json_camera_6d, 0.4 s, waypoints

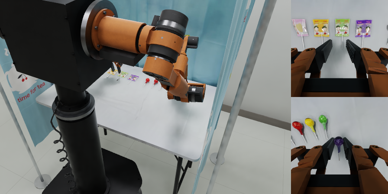R 196 -44 1391, 11 69 72, 78 39 -49, 23. L -186 -170 1546, 11 61 79, 90 28 -34, 37. Camera 902, 1 -78 -63
{"right": {"position": [0.196, -0.044, 1.391], "rotation": [0.613, -0.614, 0.497, 0.783, 0.386, -0.488], "gripper": 0.023}, "left": {"position": [-0.186, -0.170, 1.546], "rotation": [0.427, -0.743, 0.516, 0.898, 0.280, -0.340], "gripper": 0.037}}

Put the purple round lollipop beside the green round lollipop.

{"right": {"position": [0.246, -0.069, 1.451], "rotation": [0.438, -0.687, 0.580, 0.895, 0.279, -0.347], "gripper": 0.012}, "left": {"position": [-0.186, -0.170, 1.546], "rotation": [0.427, -0.742, 0.517, 0.898, 0.281, -0.339], "gripper": 0.038}}
